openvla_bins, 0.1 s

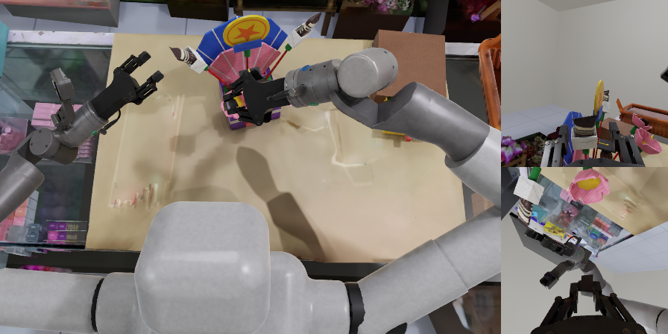R -32 -110 750, -74 6 67, 27 94 21, 19. L -197 -196 850, 78 -61 -11, 52 74 -42, 52. Camera 1040, -1 -31 -95

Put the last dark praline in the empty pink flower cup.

131 130 129 129 133 125 23 128 128 128 128 128 128 185
